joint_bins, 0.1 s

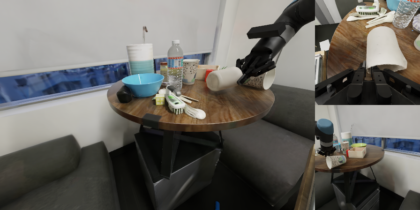R joints -223 -82 134 -122 -53 -122, 427 -12 55, 20 63 -75, 95 -31 0, 9. Camera 276 481 178, 73 -50 -47, -59 -81 -5

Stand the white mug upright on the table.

140 121 125 125 110 144 1
